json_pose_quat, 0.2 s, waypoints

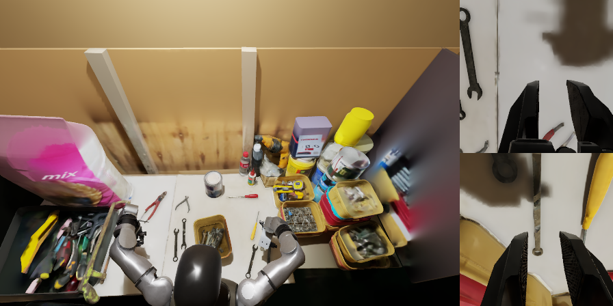R 295 -260 71, 19 -7 -98, 37 93 1, 24. L 206 336 132, -18 -4 -98, -18 98 -1, 21. Camera -50 -61 1051, 66 0 -75, 3 -100 2
{"right": {"position": [0.295, -0.260, 0.071], "rotation": [0.101, 0.186, 0.977, -0.016], "gripper": 0.024}, "left": {"position": [0.206, 0.336, 0.132], "rotation": [0.090, 0.089, -0.992, 0.012], "gripper": 0.021}}

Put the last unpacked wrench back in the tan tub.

{"right": {"position": [0.294, -0.263, 0.069], "rotation": [0.099, 0.186, 0.977, -0.020], "gripper": 0.025}}
